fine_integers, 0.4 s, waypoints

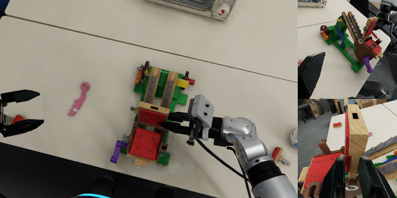R 271 -47 161, -3 97 -24, 96 -4 -27, 14. L 224 225 219, 47 -85 -25, -71 -53 46, 80. Camera 143 -40 808, 25 6 -97, 23 -97 0
27061,-4744,16115,-15058,-11681,-8768,1389,22382,22541,21892,18890,-5565,10921,8033

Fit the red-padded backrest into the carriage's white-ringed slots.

27723,-4772,15876,-15407,-10504,-7408,0,22393,22577,21906,18966,-5601,10942,8150
